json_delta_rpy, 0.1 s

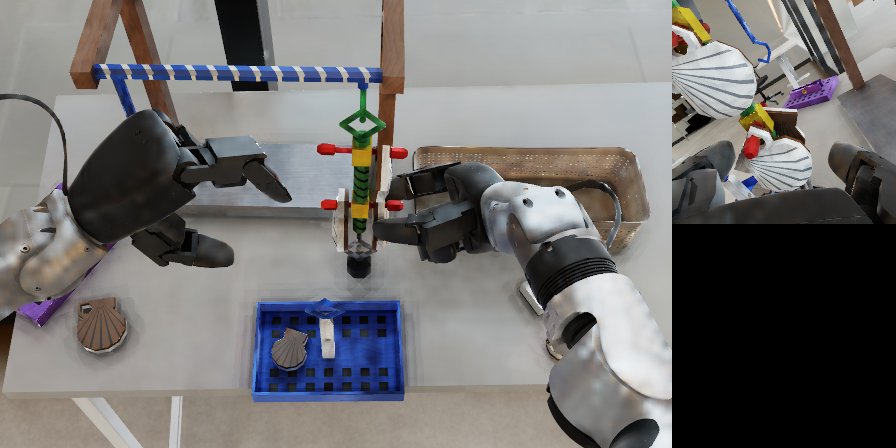R 404 -5 114, -8 99 -6, 85 4 -53, 68, tips -25 57 126, -24 136 118, -53 60 57. L 306 94 231, 14 -71 -69, 34 -62 70, 60, tips 6 47 129, 6 117 134, 42 40 58. Camera -3 -1 702, 55 5 -83, 6 -100 -2

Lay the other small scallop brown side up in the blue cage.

{"right": {"position": {"x": 0.6, "y": -7.3, "z": 0.8}, "rotation": {"roll": -0.2, "pitch": -0.2, "yaw": 0.0}, "grip": 0.79}, "left": {"grip": 0.70}}
